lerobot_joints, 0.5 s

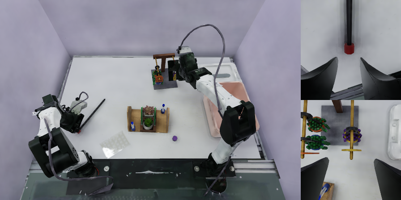R joints 23 99 83 -26 12 10, 446 -151 187, 77 9 -64, 12 -99 0, 87. L joints 30 75 46 -51 17 57, 197 398 57, 28 -16 -95, -47 -88 1, 44. Camera -174 6 948, 52 0 -86, 0 -100 0
{"right_j1.pos": 22.7, "right_j2.pos": 98.6, "right_j3.pos": 83.2, "right_j4.pos": -25.5, "right_j5.pos": 12.1, "right_j6.pos": 10.3, "right_grip.pos": 95, "left_j1.pos": 29.7, "left_j2.pos": 75.4, "left_j3.pos": 45.8, "left_j4.pos": -51.0, "left_j5.pos": 16.6, "left_j6.pos": 57.4, "left_grip.pos": 48}

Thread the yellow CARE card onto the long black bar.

{"right_j1.pos": 22.7, "right_j2.pos": 98.6, "right_j3.pos": 83.2, "right_j4.pos": -25.6, "right_j5.pos": 12.1, "right_j6.pos": 10.3, "right_grip.pos": 95, "left_j1.pos": 31.2, "left_j2.pos": 74.3, "left_j3.pos": 46.1, "left_j4.pos": -53.3, "left_j5.pos": 16.4, "left_j6.pos": 60.3, "left_grip.pos": 49}
